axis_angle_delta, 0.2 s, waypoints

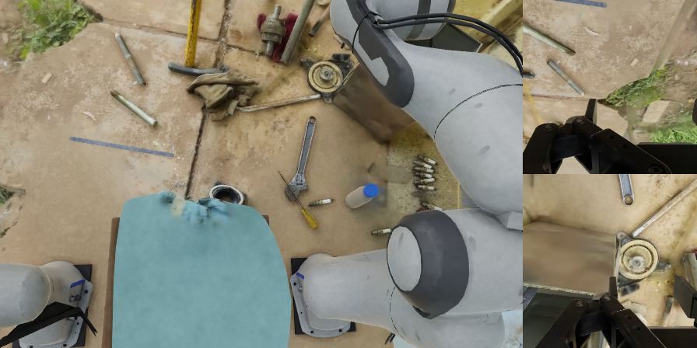R 529 -394 336, 8 -7 -99, 48 88 -2, 57. L 348 411 388, 48 0 -88, 2 100 1, 88. Camera 27 -78 1029, 27 -11 -96, -3 -99 11

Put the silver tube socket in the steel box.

right position: -0.3 3.6 -1.5; rotation: -0.25 -0.32 0.91 8.0; gripper: 5.6
